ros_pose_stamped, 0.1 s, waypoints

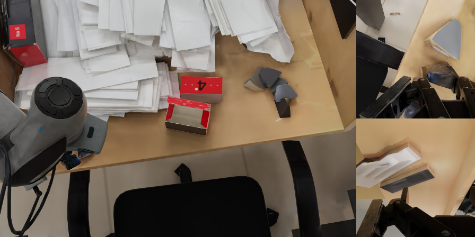R 353 -506 403, 51 -1 -86, -1 100 -2, 87. L 256 272 22, 6 33 -94, 89 40 20, 32. Camera 6 -11 861, 32 0 -95, -13 -99 -5
right_pose: {position: {x: 0.3533, y: -0.5065, z: 0.4030}, orientation: {x: -0.008, y: 0.965, z: -0.006, w: 0.263}}
right_gripper: {position: 0.0874}
left_pose: {position: {x: 0.2563, y: 0.2717, z: 0.0222}, orientation: {x: -0.522, y: -0.835, z: -0.159, w: 0.065}}
left_gripper: {position: 0.0323}

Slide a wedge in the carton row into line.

right_gripper: {position: 0.0873}
left_pose: {position: {x: 0.2508, y: 0.2686, z: 0.0287}, orientation: {x: -0.576, y: -0.798, z: -0.166, w: 0.061}}
left_gripper: {position: 0.0004}
